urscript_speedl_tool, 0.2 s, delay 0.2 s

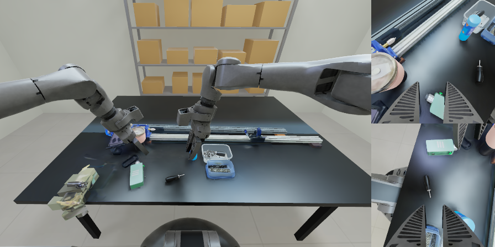R 19 470 478, -24 97 -6, -23 0 97, 40. L -206 494 533, 29 93 24, 66 -1 -75, 62. Base. Camera 596, 0 55 84, 100 0 0

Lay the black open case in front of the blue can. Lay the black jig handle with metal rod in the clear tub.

speedl(in_tool([0.109, -0.013, 0.123, 0.04, 0.02, -0.36]), a=5) # right
rq_move(166) # right
speedl(in_tool([-0.154, -0.111, -0.008, 0.17, -0.05, -0.35]), a=5) # left
rq_move(120) # left
set_base([0.000, 0.000, 0.00])
